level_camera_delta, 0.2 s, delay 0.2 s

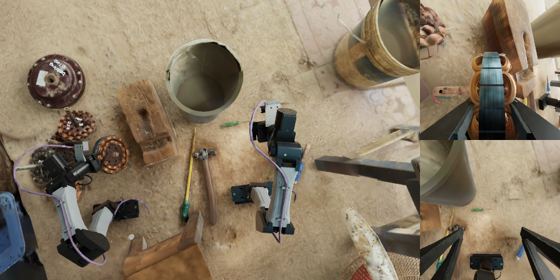R 211 990 111, -8 90 44, 99 2 14, 90. L -436 1162 -1, 46 71 53, 83 -55 2, 32. Camera 1305, 1 100 5, 100 -1 0

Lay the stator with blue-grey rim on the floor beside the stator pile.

L483513526512501498468
